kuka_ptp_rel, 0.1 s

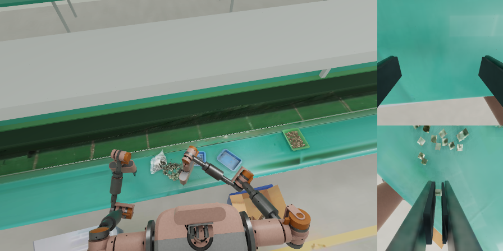R joints 151 -107 -141 -60 38 109 -4, 401 26 43, 1 1 -100, 87 -50 1, 5. L joints -114 -85 104 -109 -13 132 -19, 446 409 87, -2 0 -100, -1 -100 0, 78. Camera -81 31 1386, 56 -3 -83, -9 -100 -2

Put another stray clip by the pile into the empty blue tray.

R: PTP_REL {A1 0.14, A2 1.37, A3 0.49, A4 -1.21, A5 0.44, A6 0.80, A7 -0.48}
R: GRIP(0.0)
